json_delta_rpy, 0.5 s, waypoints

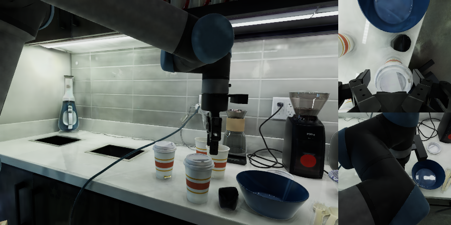R 623 -61 162, 0 0 -100, -64 -77 0, 75. Camera 253 -410 308, 53 84 -10, 85 -53 3

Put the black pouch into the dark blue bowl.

{"arm": {"position": {"x": 15.8, "y": -61.1, "z": -22.9}, "rotation": {"roll": 0.1, "pitch": 0.2, "yaw": 4.0}}}
